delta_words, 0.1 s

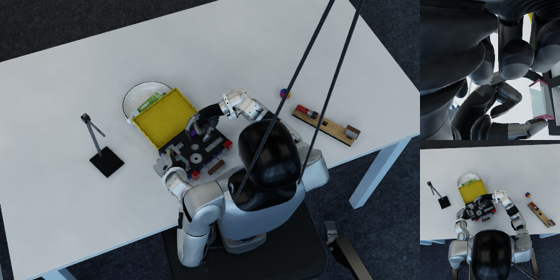R -32 1136 675, -28 -12 -95, -94 21 25, 32, tips -39 72 130, -38 117 130, -32 75 77, -47 78 73, -57 80 60. L -86 1242 658, 53 70 47, -68 3 73, 43, tips 11 70 134, 9 127 131, 14 82 77, 29 84 75, 42 84 66. Camera 1305, 0 86 51, 100 0 0

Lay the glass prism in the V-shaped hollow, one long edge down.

R right 0 tipaway 0 open 4i500500500l500500500 L right 7 down 2 near 1 cw 1 tipright 1 close 43t500500500i500500500l500500500
